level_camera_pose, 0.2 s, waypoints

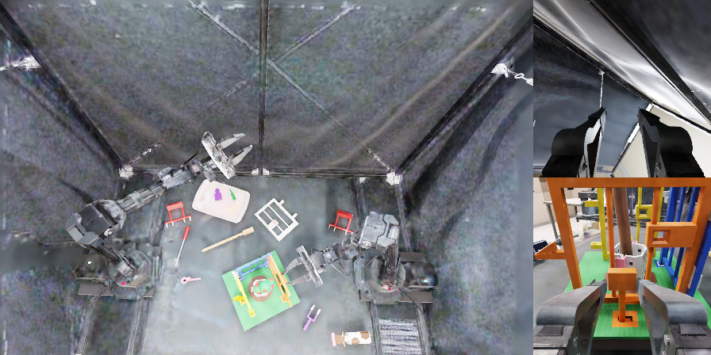R 103 1167 168, -90 9 -43, -44 1 90, 28. L -44 819 523, 86 -43 29, -51 -68 52, 37. Camera 1249, 3 90 44, 100 -3 0
R526792292410509457456501590028 L489705381586457529449432552037

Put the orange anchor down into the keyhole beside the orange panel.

R526793292411510456456501590000 L489705381586457528449432552037
